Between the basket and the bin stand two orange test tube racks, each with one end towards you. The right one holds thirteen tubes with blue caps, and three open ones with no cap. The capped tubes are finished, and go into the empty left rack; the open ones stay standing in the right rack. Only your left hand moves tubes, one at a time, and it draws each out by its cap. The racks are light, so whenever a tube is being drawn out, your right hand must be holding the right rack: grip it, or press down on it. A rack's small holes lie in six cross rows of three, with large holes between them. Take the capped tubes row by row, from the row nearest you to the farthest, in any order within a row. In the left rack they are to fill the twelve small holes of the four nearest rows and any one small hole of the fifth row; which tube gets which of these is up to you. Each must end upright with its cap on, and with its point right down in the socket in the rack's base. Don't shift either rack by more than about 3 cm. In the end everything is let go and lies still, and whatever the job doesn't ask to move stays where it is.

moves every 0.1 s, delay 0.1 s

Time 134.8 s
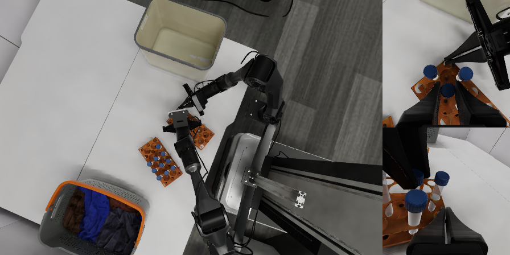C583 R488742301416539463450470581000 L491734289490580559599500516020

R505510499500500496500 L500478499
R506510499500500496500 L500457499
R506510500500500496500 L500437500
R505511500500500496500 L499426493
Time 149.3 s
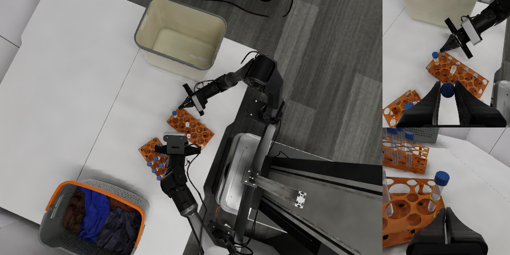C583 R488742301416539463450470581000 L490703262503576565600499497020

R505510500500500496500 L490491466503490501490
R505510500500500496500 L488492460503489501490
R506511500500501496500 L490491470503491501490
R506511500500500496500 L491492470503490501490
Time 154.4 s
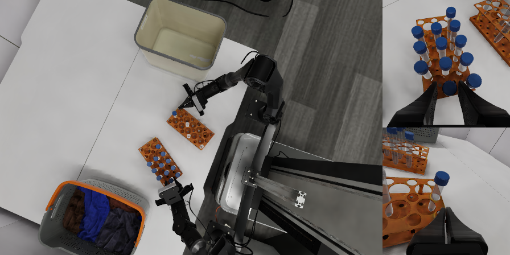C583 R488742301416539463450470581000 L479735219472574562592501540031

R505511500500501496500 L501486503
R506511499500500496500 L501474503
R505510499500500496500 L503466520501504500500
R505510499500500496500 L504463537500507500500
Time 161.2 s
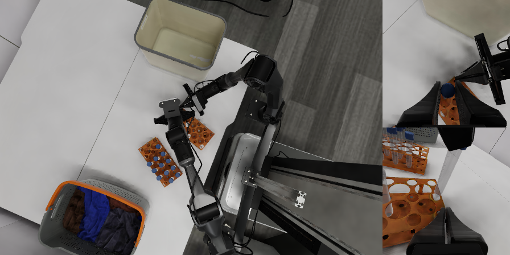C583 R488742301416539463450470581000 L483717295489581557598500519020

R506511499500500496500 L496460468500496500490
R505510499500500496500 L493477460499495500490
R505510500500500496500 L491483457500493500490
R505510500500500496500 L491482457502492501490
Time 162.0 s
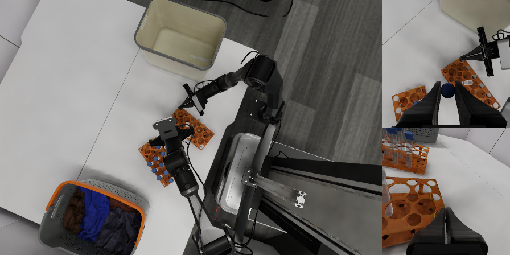C583 R488742301416539463450470581000 L481703273484582555596499529020

R505511500500500496500 L491488460503492502490
R506511500500500496500 L492488472503493502490
R506510500500500496500 L492488472503493502490
R505511500500500496500 L492489467502492502490
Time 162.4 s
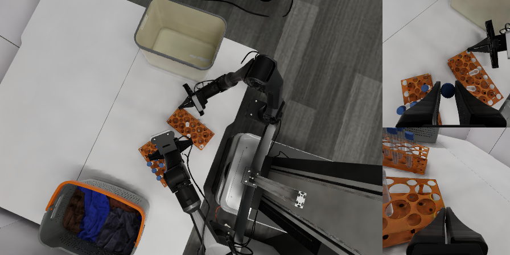C583 R488742301416539463450470581000 L479702262480582554593500536020

R505511500500500496500 L491490459502491501490
R506510499500500496500 L492490471502493502490
R506510500500500496500 L492491471502492502490
R506511500500500496500 L492491467502491502490
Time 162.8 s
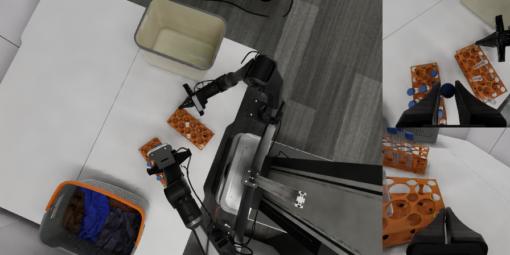C583 R488742301416539463450470581000 L478701250475582552590499544020

R505511500500500496500 L492492460502490501490
R505510499500500496500 L492492471502492502490
R505510500500500496500 L492493470502492502490
R506511500500500496500 L492494466502490502490
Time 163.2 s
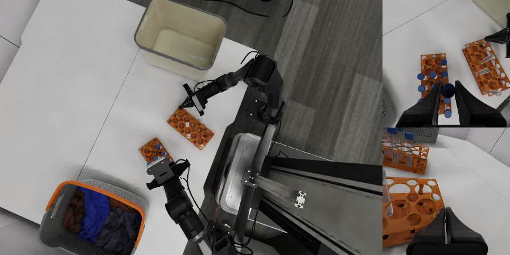C583 R488742301416539463450470581000 L476701238471582549586499552020

R506511500500500496500 L491495459502489502490
R505510500500500496500 L492494471502492502490
R505511500500501496500 L493496471502491502490
R506511500500500496500 L492498466501489502490
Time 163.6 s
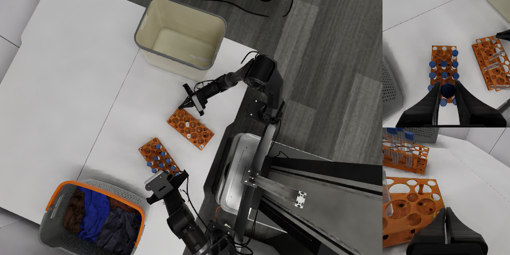C583 R488742301416539463450470581000 L475701227466582547580499560020

R506511499500500496500 L491500459501487502490
R505510499500500496500 L493498471501491502490
R505510500500501496500 L495510482502494502490
R505510500500500496500 L496519489502496502490
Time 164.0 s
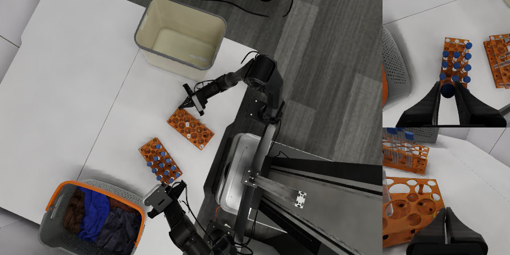C583 R488742301416539463450470581000 L473703217461582542573499568020

R505510499500500496500 L495523491502497502490
R505511499500500496500 L495517493502497503490
R506511500500500496500 L496512497502498503490
R506510499500500496500 L497510500502499502490
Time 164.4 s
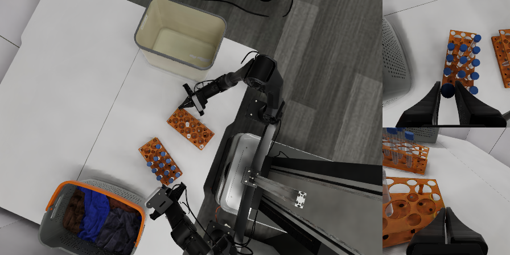C583 R488742301416539463450470581000 L473712214460582541571499570020

R505511500500501496500 L497508501
R505510500500500496500 L497507501
R505510499500500496500 L497507501
R506511499500500496500 L497507501
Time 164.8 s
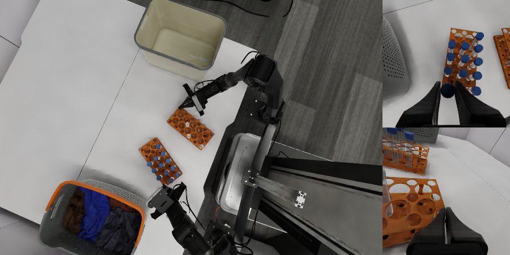C583 R488742301416539463450470581000 L473715214459581542571499570020

R505510500500500496500 L497507501
R505510500500500496500 L498507501
R506511500500501495500 L498505501
R505511500500500496500 L498502502
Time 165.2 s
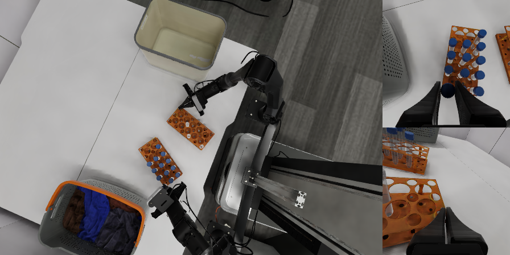C583 R488742301416539463450470581000 L473718213459581542571500571020

R505511500500500496500 L498499502
R506510499500500496500 L498498502
R506510499500500496500 L498499501
R505511500500500496500 L498498501
R505510500500500496500 L498498501
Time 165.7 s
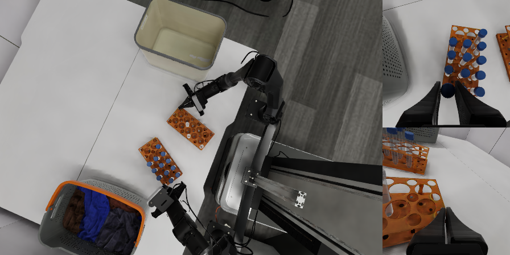C583 R488742301416539463450470581000 L472719214459581542571499571020

R506511500500500496500
R505511500500500496500
R505511499500500496500
R506510500500500496500
R503501498499500499500 L499504501
R500492497497500503500 L499509502
R500481497497500502500 L499524501
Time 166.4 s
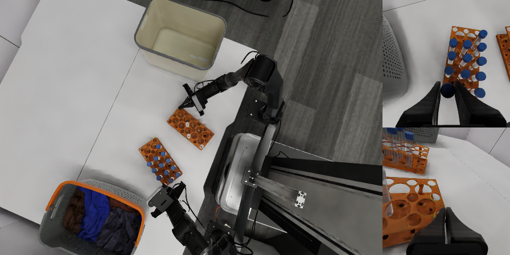C583 R488742301416539463450470582000 L472719214458580542571499571020

R501470497 L501537500
R499470497498500502500 L502532499
R496461496498499504500 L501525499
R494454495498499504500 L501521500
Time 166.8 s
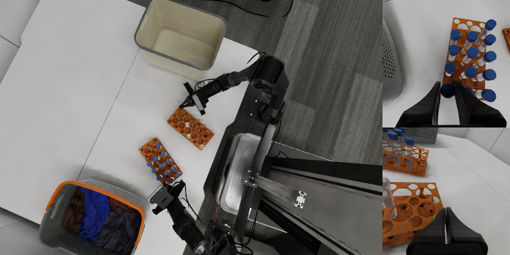C583 R490737301416542464451472583000 L472729214459581542571499571020

R493455494498499505500 L501518500
R489452493498498505530 L502514499
R487449491498498505530 L502510499
R488457491499497505520 L502507499
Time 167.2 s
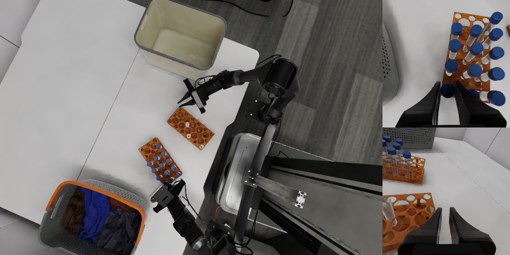C583 R488726301416542465452473583027 L472734214458580543571499571020

R489462490499497505532 L502505499
R490466489499497505530 L502502499
R491471490498497504515 L502501499500500500514
R494477491498497505500 L502501499500500500511
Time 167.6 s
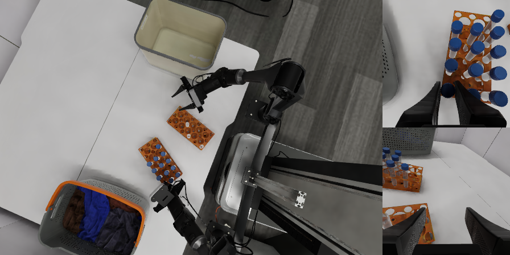C583 R486719301416541465452472583059 L472734214458580542571499571022

R496482492498497505500 L502502499500500500506
R496483492499497505500 L502502499
R496483492499497505500 L502501499
R496483492499497505500
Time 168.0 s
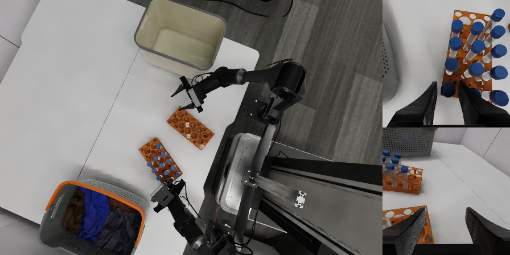C583 R485718300416541465452473583059 L472735214458580542571499571031

R497486493499498504500 L501487500
R498490495499498503500 L500474500
R499494497 L499462501
R499497499 L498456502
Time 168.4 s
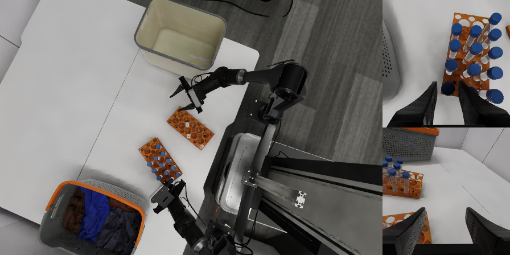C583 R485715299415538463451471583059 L472730214458580542570499571031

L498464502
L497467503499500499520
L496469504499500499520
L495469505499500500509
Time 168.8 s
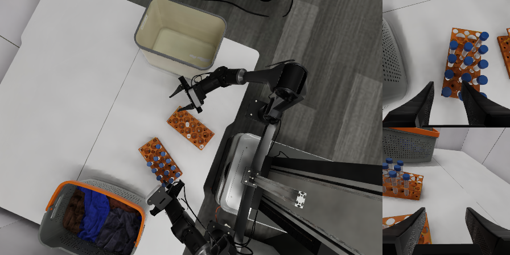C583 R484714299415537463451471583059 L470719215458580543571499571045

L496475504
L496479503499500500510
L497483504499500499510
L497485504500500499505
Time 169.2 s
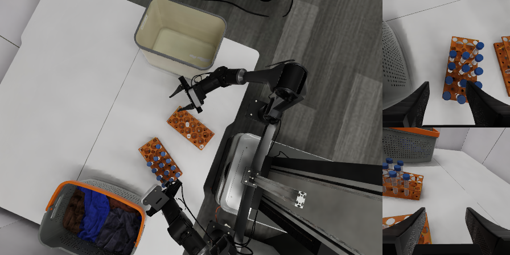C583 R484714299415537463451471582059 L468710217458580542570500571059

L497489504
L497492503
L497493503
L498493503
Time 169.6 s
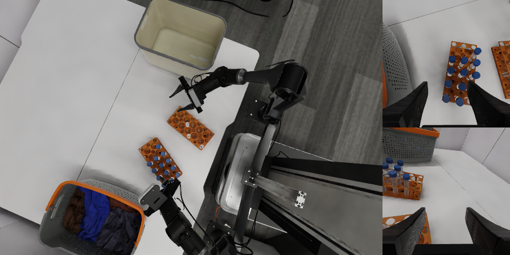C583 R484714299415537463451471582059 L467707219457580543570500571059

L498493503
L499495502
L499497501
hold
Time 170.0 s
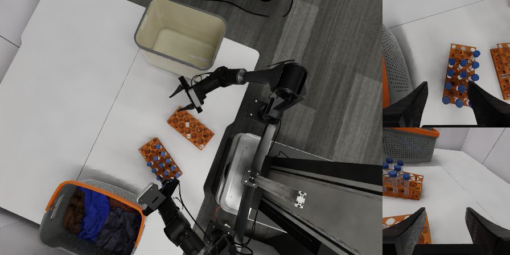C583 R484714299415537463451471582059 L466705219457580543571500571059

hold
hold
hold
hold
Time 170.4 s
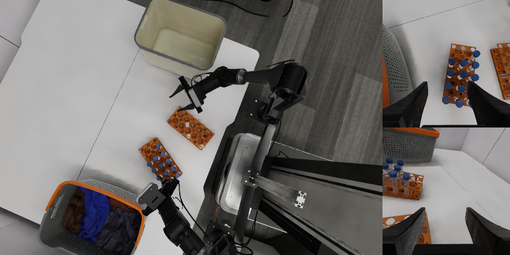C583 R484714299415537463451471582059 L466705219458580542570500571059

hold
hold
hold
hold
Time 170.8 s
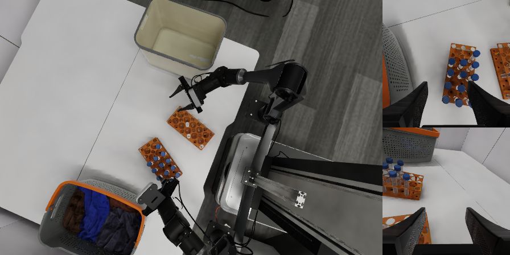C583 R484714299415537463451471582059 L466705219458580542570499571059

hold
hold
hold
hold
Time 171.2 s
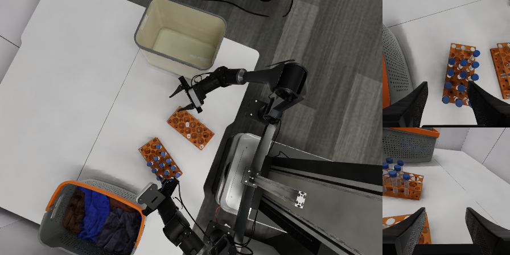C583 R484714299415537463451471582059 L466705219458580542570499571059

hold
hold
hold
hold
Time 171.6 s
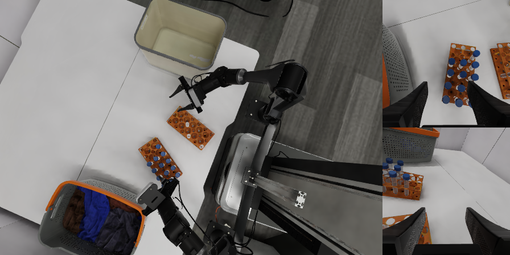C583 R484714299415537463451471582059 L466705219458580542570499571059

hold
hold
hold
hold
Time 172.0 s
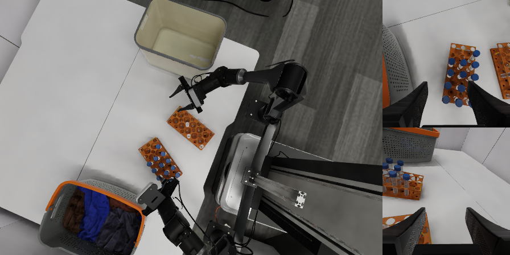C583 R484714299415537463451471582059 L466705219458580542570499571059

done
